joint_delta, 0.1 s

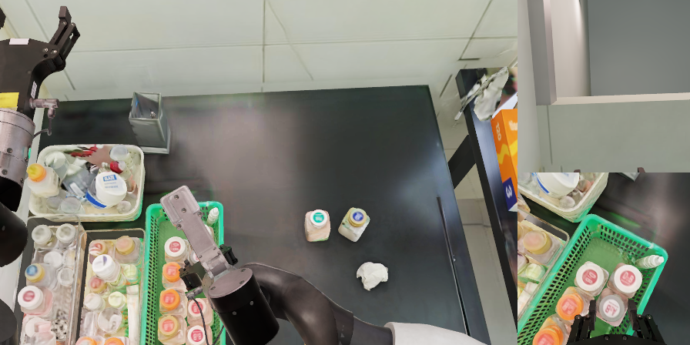R joints 30 10 -71 -97 78 42 -64, 361 115 69, 49 30 -82, 52 -85 0, 39. L joints -6 21 -6 -125 -27 40 10, 539 287 431, 100 0 2, 0 -100 0, 71. Camera 111 23 897, 44 0 -90, 0 -100 0

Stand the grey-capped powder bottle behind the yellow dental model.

R500500500500500500500461
